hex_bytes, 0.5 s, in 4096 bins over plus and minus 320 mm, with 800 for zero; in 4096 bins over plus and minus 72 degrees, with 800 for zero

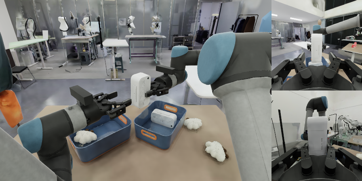R 32 277 564, -72 0 -70, -70 1 72, 44. L -53 260 480, 72 0 70, 70 0 -72, 72. Camera 554, 0 43 90, 100 0 0

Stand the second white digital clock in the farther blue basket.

7FA7FE7FF7FE805807A528397F591D8007FA81126C
